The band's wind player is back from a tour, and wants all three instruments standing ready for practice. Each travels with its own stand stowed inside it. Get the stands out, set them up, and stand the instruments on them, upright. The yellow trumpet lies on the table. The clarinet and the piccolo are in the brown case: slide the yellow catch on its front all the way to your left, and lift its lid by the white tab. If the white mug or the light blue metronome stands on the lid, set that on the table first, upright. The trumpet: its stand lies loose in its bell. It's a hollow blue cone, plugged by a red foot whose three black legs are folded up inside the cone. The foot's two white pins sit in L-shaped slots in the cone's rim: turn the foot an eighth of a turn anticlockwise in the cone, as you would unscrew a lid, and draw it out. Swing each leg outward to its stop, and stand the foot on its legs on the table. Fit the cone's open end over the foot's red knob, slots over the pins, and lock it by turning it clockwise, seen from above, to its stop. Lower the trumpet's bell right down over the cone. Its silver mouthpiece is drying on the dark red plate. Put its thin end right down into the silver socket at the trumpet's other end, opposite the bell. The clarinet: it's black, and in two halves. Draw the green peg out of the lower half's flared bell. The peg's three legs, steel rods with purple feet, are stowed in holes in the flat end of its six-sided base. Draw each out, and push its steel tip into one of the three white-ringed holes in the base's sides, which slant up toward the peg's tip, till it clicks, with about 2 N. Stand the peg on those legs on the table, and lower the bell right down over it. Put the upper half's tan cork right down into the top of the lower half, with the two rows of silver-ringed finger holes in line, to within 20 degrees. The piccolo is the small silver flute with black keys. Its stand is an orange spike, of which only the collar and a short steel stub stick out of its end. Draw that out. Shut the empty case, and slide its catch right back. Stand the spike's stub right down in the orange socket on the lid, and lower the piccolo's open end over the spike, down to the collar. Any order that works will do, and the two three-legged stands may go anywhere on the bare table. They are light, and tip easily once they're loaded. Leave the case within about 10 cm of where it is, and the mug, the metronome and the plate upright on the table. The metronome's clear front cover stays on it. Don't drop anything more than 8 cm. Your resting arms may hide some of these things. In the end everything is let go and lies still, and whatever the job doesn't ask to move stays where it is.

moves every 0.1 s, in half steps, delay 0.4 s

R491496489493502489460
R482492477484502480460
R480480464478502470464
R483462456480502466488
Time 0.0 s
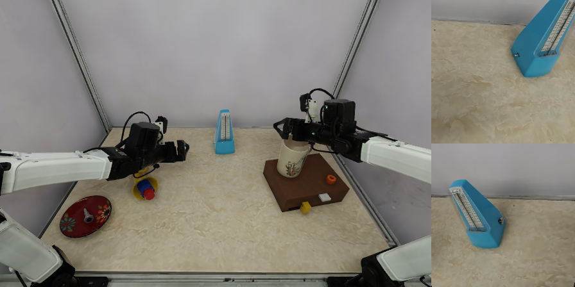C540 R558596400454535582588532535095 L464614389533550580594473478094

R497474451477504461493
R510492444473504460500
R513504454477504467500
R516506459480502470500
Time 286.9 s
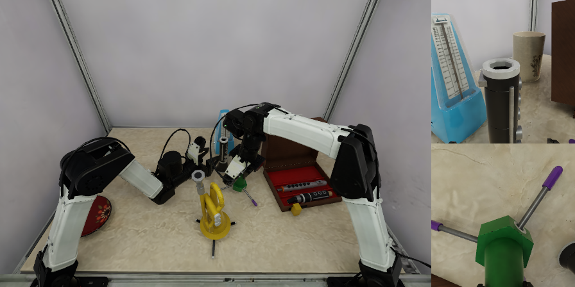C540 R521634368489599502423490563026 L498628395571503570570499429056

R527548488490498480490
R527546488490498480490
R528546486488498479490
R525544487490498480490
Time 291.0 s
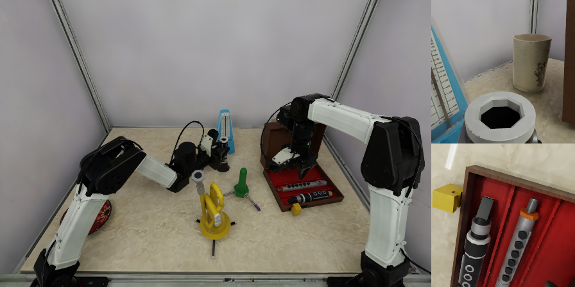C540 R569634368504598481461519590056 L509628405573503569569499427034

R552504501501520498478
R542502499503514499478
R539504496501514498486
R537504496501512498500
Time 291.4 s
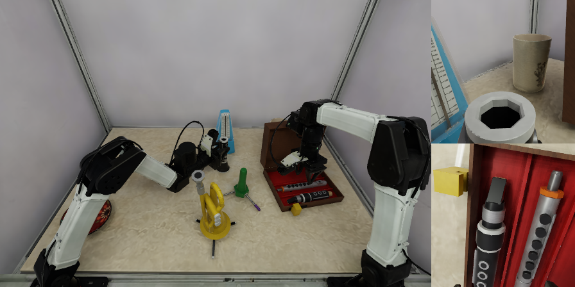C540 R578638367503597477471523593056 L509628405573503569569499427034

R536500499501512498500
R528496499503510499500
R522494497501508498500
R521498494501508498500
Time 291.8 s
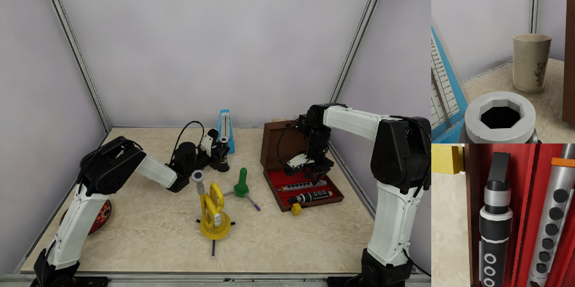C540 R582640367503597475476525594034 L509628405573503569569499427034

R523498495501508498500
R525500496499510497500
R525498496498508499500
R518496497500508500500
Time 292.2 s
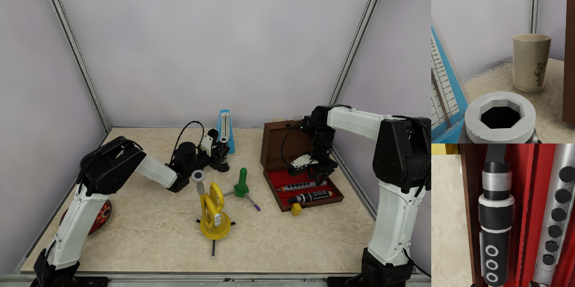C540 R586641367503597475480525595034 L509628405573503569569499427034

R514496496
R509496497
R508496496
R508494496
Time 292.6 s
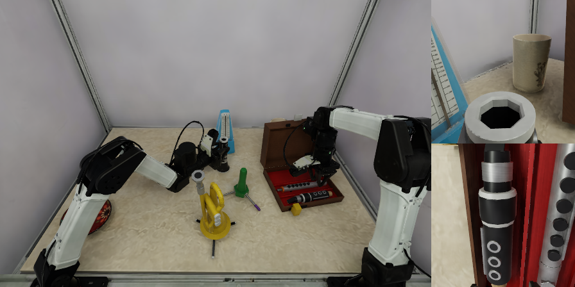C540 R588642367502597474483526595034 L509628405573503569569499427034

R508494496
R508494496
R504494495
R501494496
R499494496
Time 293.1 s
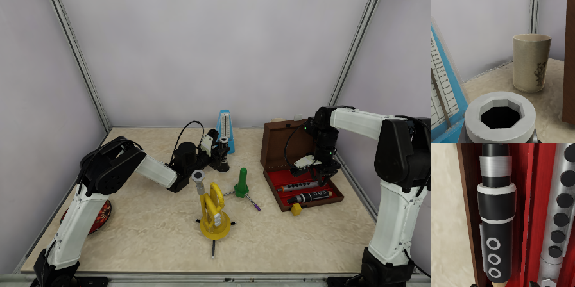C540 R589642367502597474484526595034 L509628405573503569569499427034

R499494496
R499494497
R499494497
R499494497
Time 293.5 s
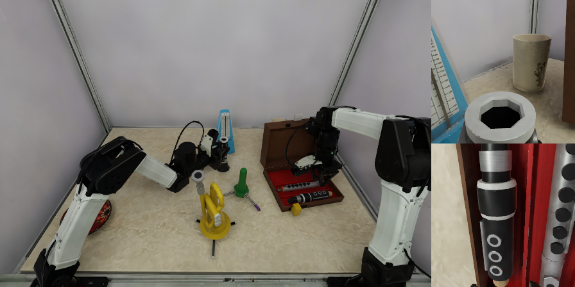C540 R589642367502597474485526595034 L509628405573503569569499427034

R499496497
hold
hold
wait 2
R499520496 L500476500
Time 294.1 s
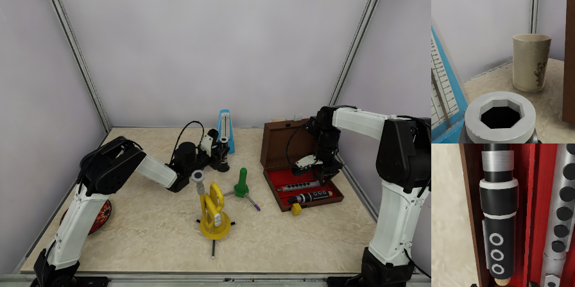C540 R590641367502597474485526595034 L509628405573503569569499427034

R501538490502500501500 L500452500
R501546490 L501422498
R499542502510500501500 L499394497
R497528516515500501500 L501384498506500494500
R496516520515500501500 L500366500511500491500
R497508522512500502500 L502362501512500489500
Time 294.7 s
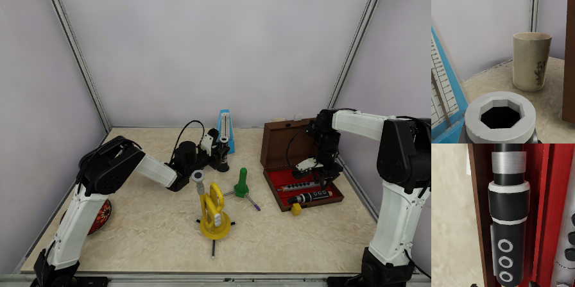C540 R590645362503595470485530594034 L509628405572507569569499427034

R497506520510500501500 L501368498509500491500
R499514515508500501500 L501364496509500492500
R499524510506500500500 L501360492509502492500
R499522508 L501384492509502492500
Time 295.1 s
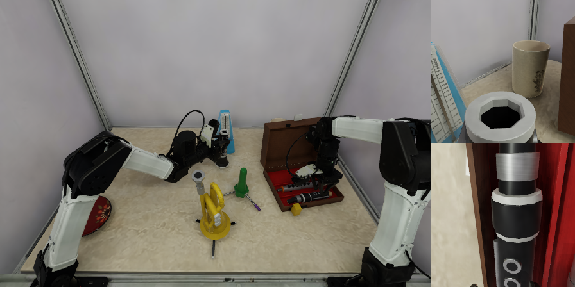C540 R590648362502596473485527595034 L509616405572509568569499427034

R501526511 L506402481509504492500
R501530511506500500500 L511422472509508492500
R501534509 L526430448506514494500
R499534508 L537422428509520492500
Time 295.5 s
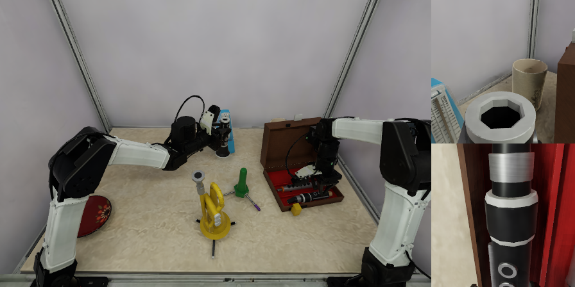C540 R590650362502597474485526595034 L509604406572508568569499427034

R499530508 L534414429511518491500
R501522511 L534406423512520489500
R501518511 L530412422512520489500
R501518511 L528420421511520491500
